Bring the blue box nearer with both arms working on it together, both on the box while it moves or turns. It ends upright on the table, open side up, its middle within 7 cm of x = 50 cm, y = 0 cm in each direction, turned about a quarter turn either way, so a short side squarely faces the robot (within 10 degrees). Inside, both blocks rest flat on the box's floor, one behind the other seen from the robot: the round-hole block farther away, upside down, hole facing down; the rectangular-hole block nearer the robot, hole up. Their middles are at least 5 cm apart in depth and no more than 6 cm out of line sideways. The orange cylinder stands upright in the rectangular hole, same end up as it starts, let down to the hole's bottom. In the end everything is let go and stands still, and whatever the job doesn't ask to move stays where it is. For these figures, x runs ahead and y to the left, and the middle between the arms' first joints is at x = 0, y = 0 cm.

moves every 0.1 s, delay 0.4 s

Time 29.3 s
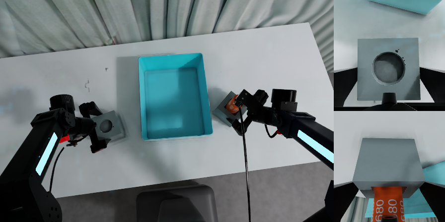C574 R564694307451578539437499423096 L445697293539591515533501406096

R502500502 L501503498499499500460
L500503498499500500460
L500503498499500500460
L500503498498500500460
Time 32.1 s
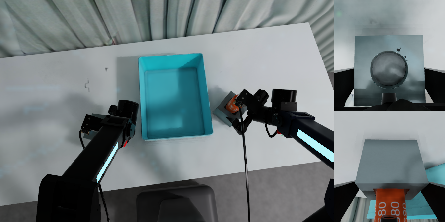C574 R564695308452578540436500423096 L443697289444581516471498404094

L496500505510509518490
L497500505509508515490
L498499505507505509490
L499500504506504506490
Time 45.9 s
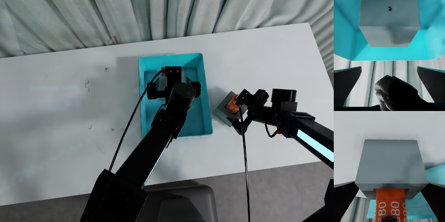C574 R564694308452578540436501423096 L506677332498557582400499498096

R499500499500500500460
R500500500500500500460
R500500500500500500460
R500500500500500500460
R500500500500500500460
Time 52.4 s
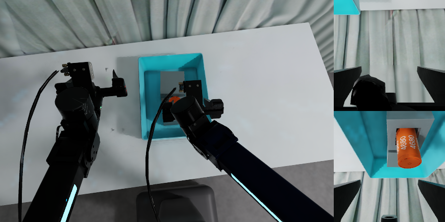C574 R517662306495572569400501492096 L451640320491545589400499491096

R515484501504497501500
R518481503505498501500
R514483503505498501500
R507490501503498501500
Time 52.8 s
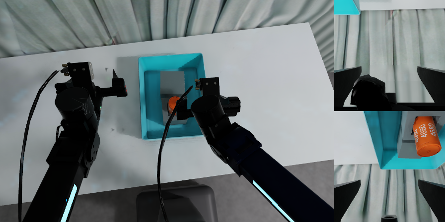C574 R527656307496568574400502493096 L451640320491545589400499491096

R505491501502498501500
R504491501502498501500
R506490501502498501500
R504491500502498501500
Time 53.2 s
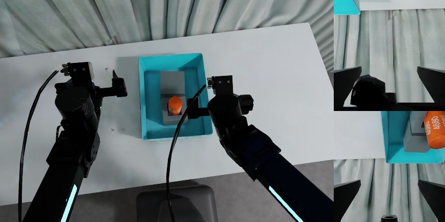C574 R533651308496564577400502493096 L451640320491545589400499491096

R504492500502498501500
R503492501502498501500
R504491501503498501500
R502492501503498501500
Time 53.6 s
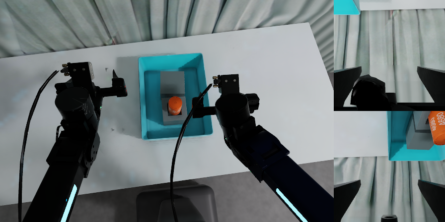C574 R536649308495563577400501493096 L451640320491545589400499491096

R500494501
R498496501
R497496500
R497496500
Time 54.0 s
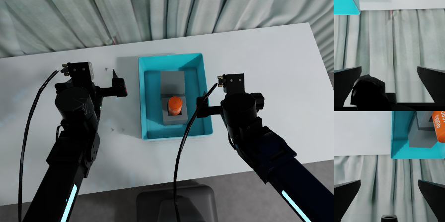C574 R539648308495562579400501493096 L451640320491545589400499491096

R497496500
R498497500
R498498500
hold
hold
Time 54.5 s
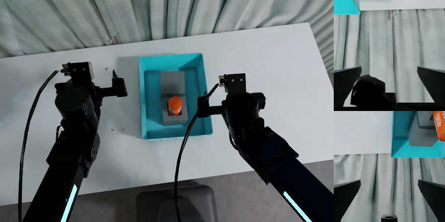C574 R539647308494561579400501492096 L451640320491545589400499491096

hold
hold
hold
hold
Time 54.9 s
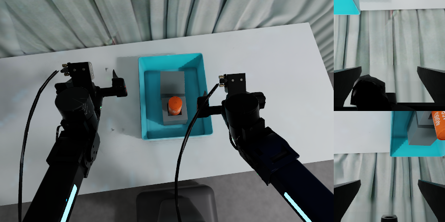C574 R538647308494561579400501491096 L451640320491545589400499491096

hold
hold
hold
hold
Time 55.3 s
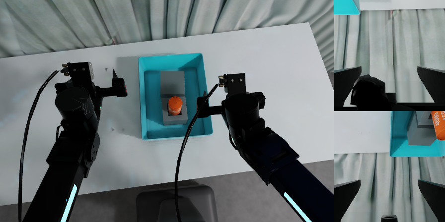C574 R538647308493561579400501491096 L451640320491545589400499491096

hold
hold
hold
hold
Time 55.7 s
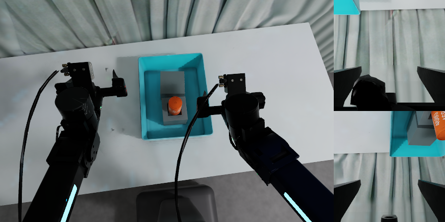C574 R538647308493561579400501491096 L451640320491545589400499491096

done
